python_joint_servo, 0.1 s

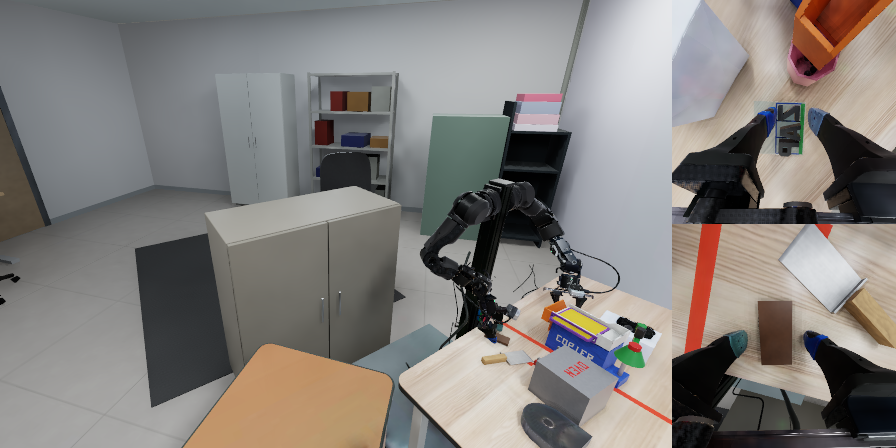R joints -15 32 -42 96 25 -24 -35, 163 -106 15, 40 13 -91, 30 -96 0, 69. L joints -20 -54 57 70 -33 -29 12, 259 208 34, 30 -41 -86, -82 -58 -1, 40. Camera 590 -1112 843, -76 52 -39, 56 83 0
right.servo_j([-0.270, 0.560, -0.734, 1.683, 0.429, -0.424, -0.611])
right.gripper.move(0.069)
left.servo_j([-0.350, -0.948, 1.003, 1.224, -0.582, -0.506, 0.208])
left.gripper.move(0.040)

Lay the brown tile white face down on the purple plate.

right.servo_j([-0.270, 0.560, -0.733, 1.683, 0.429, -0.423, -0.610])
right.gripper.move(0.070)
left.servo_j([-0.350, -0.981, 0.999, 1.286, -0.611, -0.490, 0.243])
